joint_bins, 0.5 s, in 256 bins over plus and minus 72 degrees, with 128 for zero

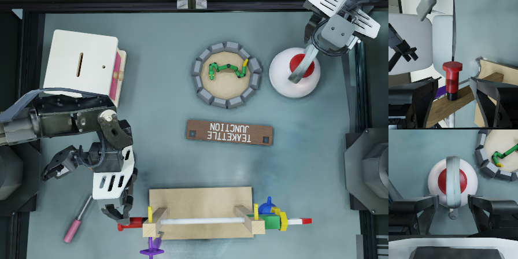R joints -69 7 15 20 82 -131, 276 -281 129, -34 22 -91, 54 84 1, 41. L joints 16 4 20 -48 85 -154, -75 124 193, -77 -1 -64, 64 2 -77, 41. Camera 2 -8 858, 12 0 -99, -1 -100 0

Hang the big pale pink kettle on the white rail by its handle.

129 128 130 128 126 128 173 128 128 128 128 128 128 172
